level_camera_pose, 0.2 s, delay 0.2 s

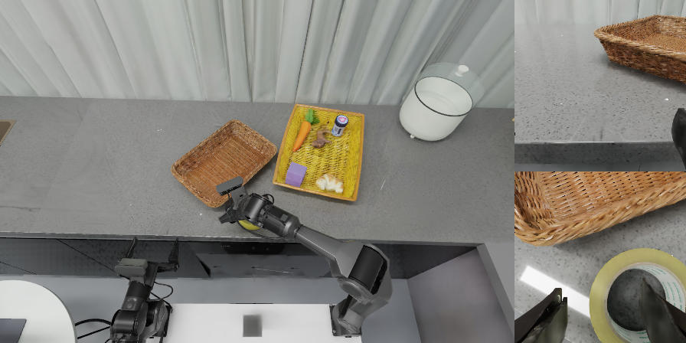R -42 782 364, -23 86 46, 89 0 46, 47. L -289 809 261, 5 16 99, 100 5 -6, 116. Camera 874, 1 84 53, 100 -1 0
R490696341477586546589500546047 L428702315505516599600505494116

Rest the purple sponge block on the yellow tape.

R510683353495577564600498510064
